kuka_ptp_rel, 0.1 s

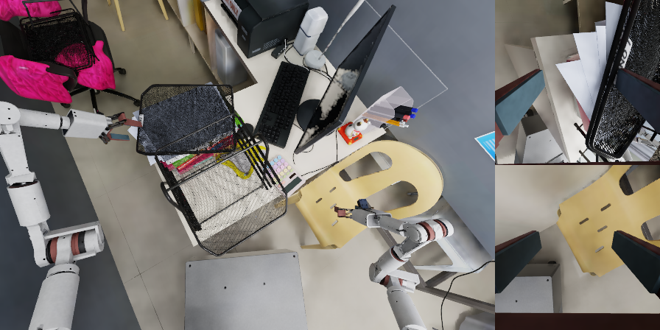R joints 125 -68 -83 -118 28 136 8, 461 -409 -29, 29 0 -96, -2 -100 -1, 78. L joints -146 -72 96 -67 -57 103 -34, 764 380 98, 22 -61 -76, 25 -72 65, 78. Torso joints 301. Base. Head 20 38. Camera 409 71 796, 29 -11 -95, -7 -99 9

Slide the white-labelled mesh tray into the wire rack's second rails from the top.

L: PTP_REL {A1 -0.17, A2 0.39, A3 -0.08, A4 0.54, A5 -0.26, A6 0.00, A7 0.71}
